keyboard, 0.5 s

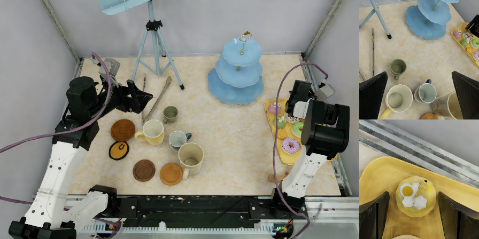R 530 927 563, 77 52 36, 43 -1 -90, 65. L -148 625 452, 63 25 74, 77 -37 -53, 89. Camera 950, -3 87 49, 100 4 0

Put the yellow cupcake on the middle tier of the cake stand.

R> x16
